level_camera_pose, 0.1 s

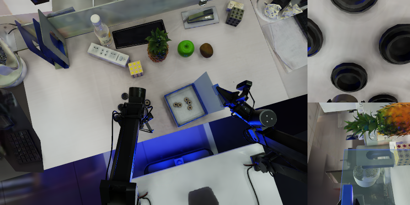R 253 707 145, -76 -5 64, -11 99 -5, 8. L -34 846 66, 13 99 5, -50 2 87, 21. Camera 882, 1 99 13, 100 -1 0
R563677286424495564489599495008 L492712267513599505450502587021

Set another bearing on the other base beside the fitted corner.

R563677286423496564490599494000 L491713267513599506451501587010
